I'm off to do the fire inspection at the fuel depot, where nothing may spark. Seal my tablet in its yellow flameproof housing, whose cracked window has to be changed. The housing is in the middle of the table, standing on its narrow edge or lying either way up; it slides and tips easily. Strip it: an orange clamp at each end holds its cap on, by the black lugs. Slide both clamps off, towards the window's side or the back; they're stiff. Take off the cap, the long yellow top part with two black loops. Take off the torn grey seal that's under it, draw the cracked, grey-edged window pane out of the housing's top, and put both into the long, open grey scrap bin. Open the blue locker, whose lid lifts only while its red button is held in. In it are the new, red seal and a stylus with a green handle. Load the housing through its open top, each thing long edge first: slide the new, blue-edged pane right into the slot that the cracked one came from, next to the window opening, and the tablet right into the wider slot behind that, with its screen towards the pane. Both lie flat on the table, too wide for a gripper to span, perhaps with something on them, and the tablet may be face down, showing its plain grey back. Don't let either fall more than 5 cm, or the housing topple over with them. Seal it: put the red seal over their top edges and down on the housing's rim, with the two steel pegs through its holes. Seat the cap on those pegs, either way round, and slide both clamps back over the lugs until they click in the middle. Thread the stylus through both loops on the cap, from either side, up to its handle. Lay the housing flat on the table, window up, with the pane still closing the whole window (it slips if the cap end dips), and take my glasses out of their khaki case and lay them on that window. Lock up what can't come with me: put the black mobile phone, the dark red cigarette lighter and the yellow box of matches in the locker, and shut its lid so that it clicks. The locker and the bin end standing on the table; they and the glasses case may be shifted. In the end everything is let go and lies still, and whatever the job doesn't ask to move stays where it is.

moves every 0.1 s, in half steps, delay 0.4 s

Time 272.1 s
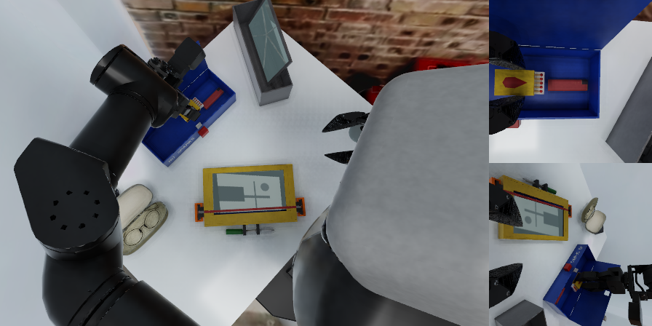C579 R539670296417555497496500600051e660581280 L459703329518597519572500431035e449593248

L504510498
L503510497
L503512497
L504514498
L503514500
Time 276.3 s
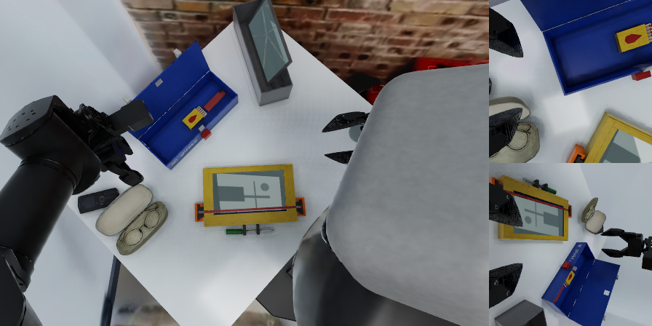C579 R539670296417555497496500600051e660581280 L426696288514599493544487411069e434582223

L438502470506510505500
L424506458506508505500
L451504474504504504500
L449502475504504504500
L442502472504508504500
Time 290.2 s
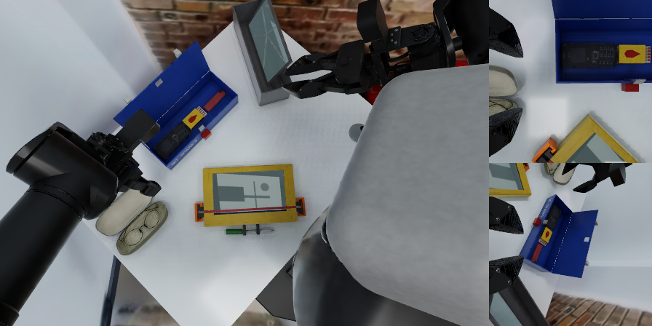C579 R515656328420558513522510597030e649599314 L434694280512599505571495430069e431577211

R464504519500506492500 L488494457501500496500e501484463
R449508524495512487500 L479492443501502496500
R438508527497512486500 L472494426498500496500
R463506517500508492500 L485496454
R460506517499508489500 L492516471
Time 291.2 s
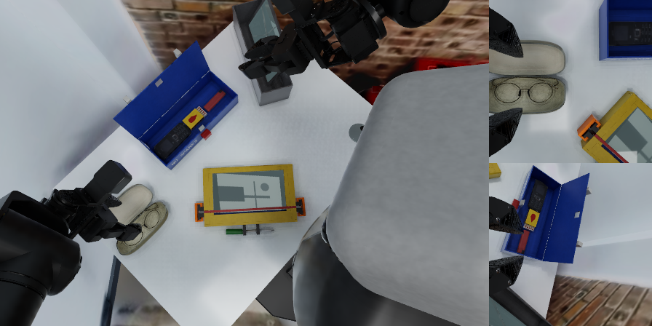C579 R492658340436573522543511590030e610578349 L425693256518598506569492428069e430574189

R431504529498514487500
R431506529497514486500 L496498502
R439508526497514486500 L496498502
R458502519498508493500
R469504513498506493500
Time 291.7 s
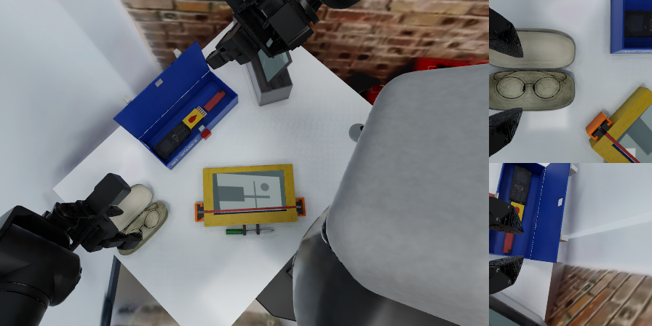C579 R475661347450583527556507583030e582568353 L425698252519598506570490429069e430577187

R469506513497508492500
R465502512500508494500
R474502511498506496500
R480504507498504496500
R482502508
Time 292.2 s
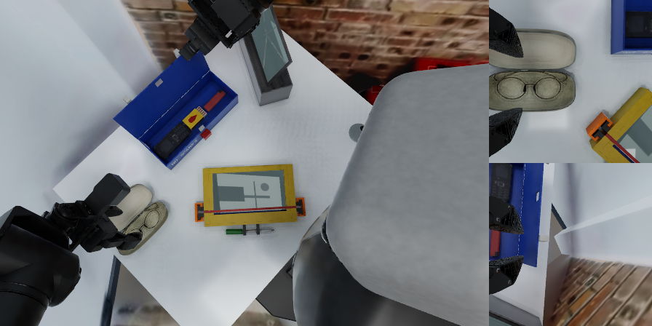C579 R463662352462588528564503577030e564566350 L424698252519598506570491429069e430577187

R486502503498502496500
R489502503
R487500505499504499500
R489502503
R489500503500502497500
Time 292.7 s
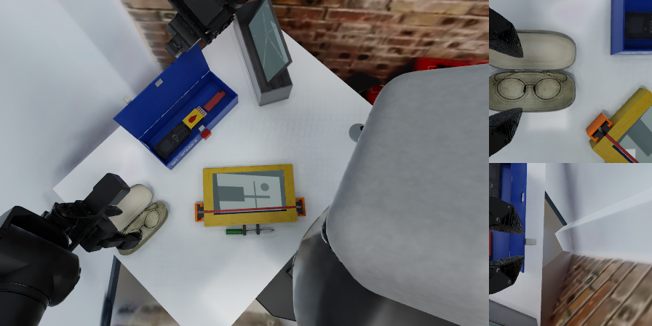C579 R458663354466590529567501574030e556567347 L424698252519598506570491429069e430577187

R494500500
hold
hold
hold
R499522501
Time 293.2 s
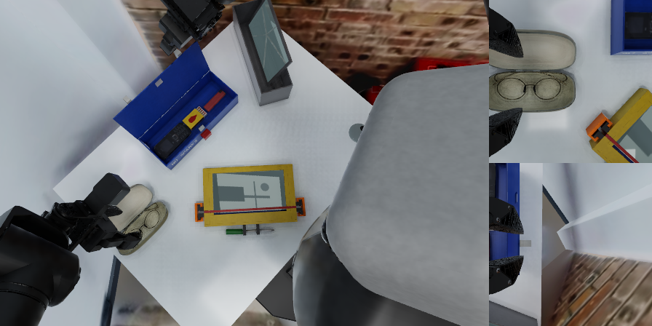C579 R455663355469591529569500572030e552567346 L424698252519598506570491429069e430577187

R497538503
R500544503
R500536503
R500528503
R501518501
R499514504
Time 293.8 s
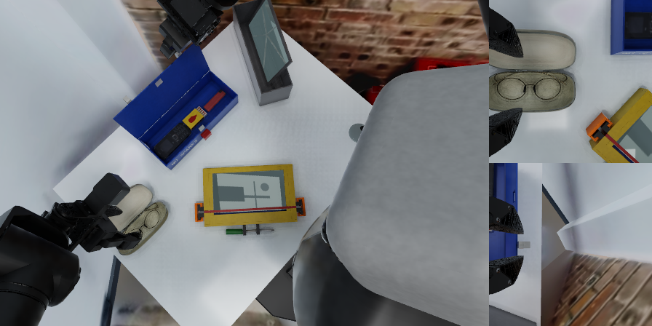C579 R454668355469591529569501572030e550569345 L424698252519598506570491429069e430577187

R497514506
R497514506
R499514504
R499514504
R499514504
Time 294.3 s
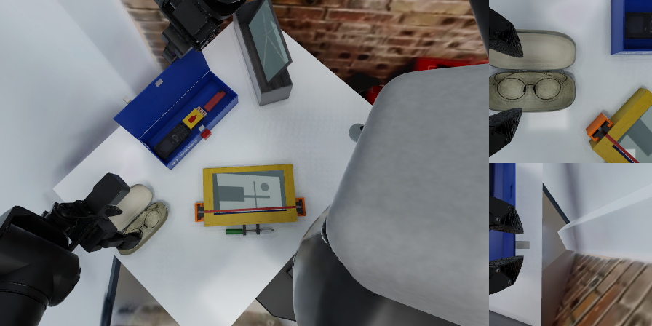C579 R454673356469591529569501572030e549573345 L424698252519598506570491429069e430577187

R499510504
R500504503500502500495
R500502503500502500495
R501502501500500500490
R500502500500500500490
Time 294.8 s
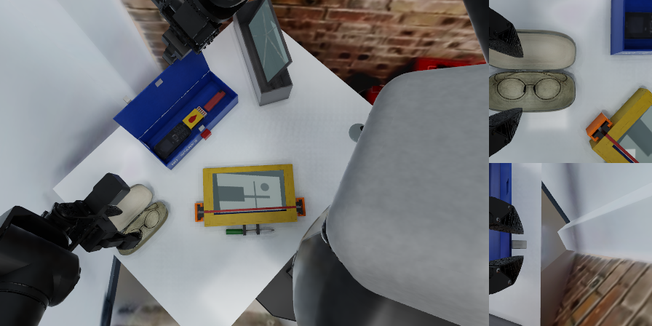C579 R453676356469591529569501572030e548574345 L424698252519598506570491429069e430577187

R500502500500500500490
R501500501500500500490
R501500501500500500491
R500500500500500500493
R501500501500500500494
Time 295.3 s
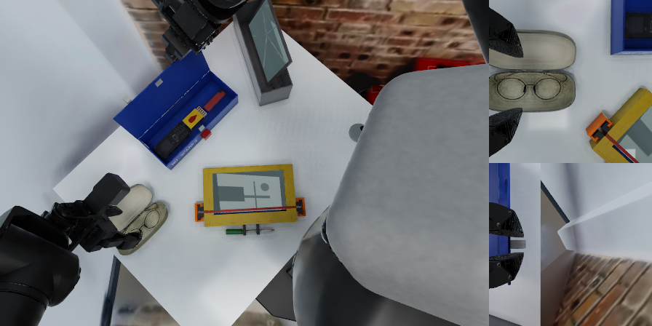C579 R453676357469591529570501572019e547575345 L424698252519598506570491429069e430577187

R501500501500500500495
R501500501500500500495
R501500501500500500505
hold
hold
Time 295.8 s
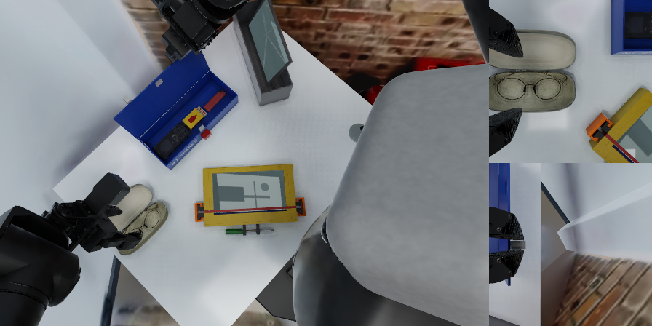C579 R453676356469591529569501572012e547575345 L424698252519598506570491429069e430577187

hold
R515494487501500501500
R530486473503500503500
R536486463503498503500
R535490459503498503500
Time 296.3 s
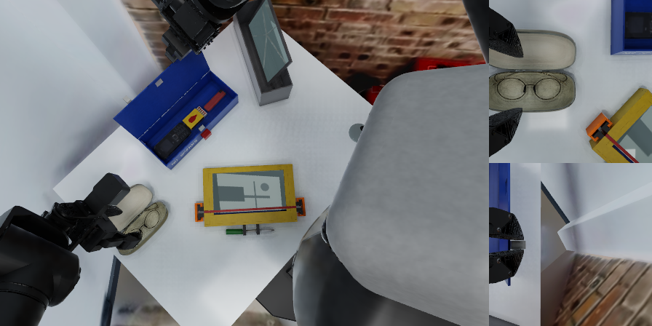C579 R453676356469591529569501572012e548574345 L424698252519598506570491429069e430577187

R535498459503498503500
R536502457502498504500
R538510456502498504500
R538516456503498503500
R538524456501498501500
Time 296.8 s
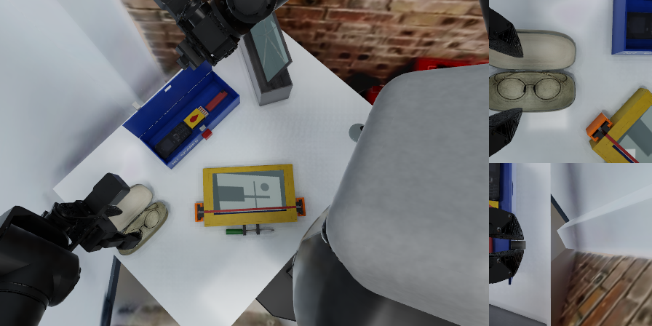C579 R461674350467589532570500572013e555573348 L424698252519598506570491429069e430577187

R538528456501498501500
R536536457501498501500
R536542457501498501500
R534546460
R531550463499498501500
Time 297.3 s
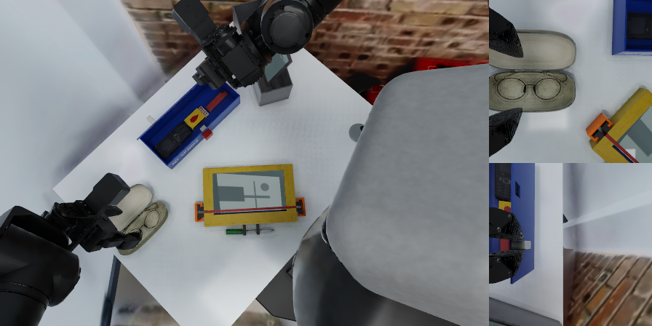C579 R470676342463586536570500571013e560575350 L424698252519598506570491429069e430577187

R517530478
R515530481500498500500
R511530485
R512534484501498501500
R505520488
